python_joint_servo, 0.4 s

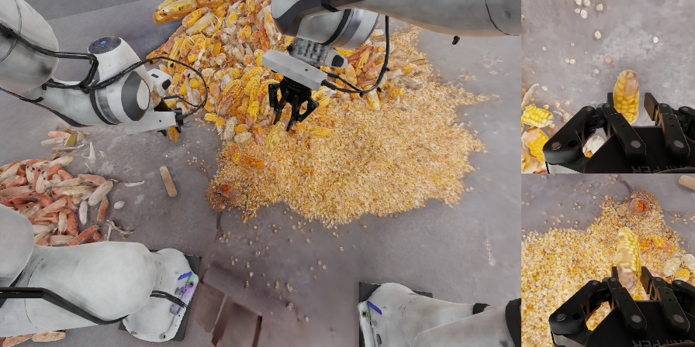R joints 13 23 15 -108 21 109 42, 429 29 160, -50 23 -84, 43 90 0, 35. L joints 15 16 -2 -145 2 161 -10, 447 414 27, 0 0 -100, -35 94 0, 46. Camera 74 3 703, 35 11 -93, 14 -99 -7
right.servo_j([0.232, 0.407, 0.261, -1.893, 0.374, 1.908, 0.725])
right.gripper.move(0.035)
left.servo_j([0.267, 0.279, -0.028, -2.522, 0.042, 2.804, -0.168])
left.gripper.move(0.046)

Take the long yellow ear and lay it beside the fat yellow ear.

right.gripper.move(0.000)
left.servo_j([0.201, -0.049, -0.132, -2.672, -0.031, 2.683, -0.101])
left.gripper.move(0.047)
